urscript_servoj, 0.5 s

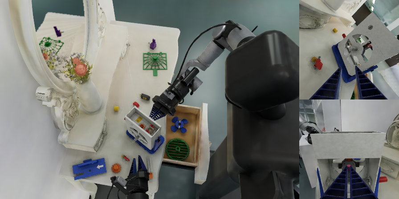R joints -18 -62 61 -92 -26 -44 -77, 343 -115 136, 53 85 2, 85 -53 4, 7. L joints -50 50 -88 -63 20 -55 10, 377 52 91, 23 -96 -14, -64 -26 73, 31. Camera 280 334 1124, 7 -49 -87, -99 -14 0
servoj([-0.3175, -1.0900, 1.0734, -1.6053, -0.4510, -0.7723, -1.3478]) # right
rq_move(238) # right
servoj([-0.8654, 0.8774, -1.5301, -1.1049, 0.3486, -0.9548, 0.1690]) # left
rq_move(178) # left

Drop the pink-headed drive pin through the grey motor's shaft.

servoj([-0.3484, -1.0472, 1.0717, -1.6005, -0.4499, -0.7272, -1.3461]) # right
rq_move(255) # right
rq_move(177) # left
